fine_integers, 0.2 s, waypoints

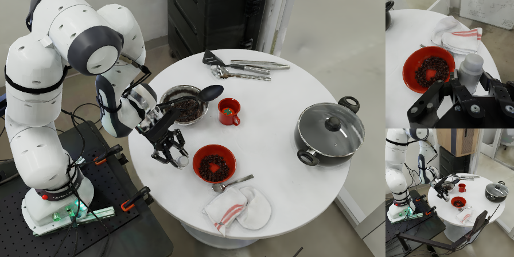R 364 -93 150, 26 -71 -66, -95 -30 -5, 42. Camera 48 -615 1272, 32 45 -83, 82 -57 0
36415,-9252,14978,20107,-15015,9566,4159

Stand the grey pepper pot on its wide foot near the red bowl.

35481,-10178,10727,17185,-15238,9857,168
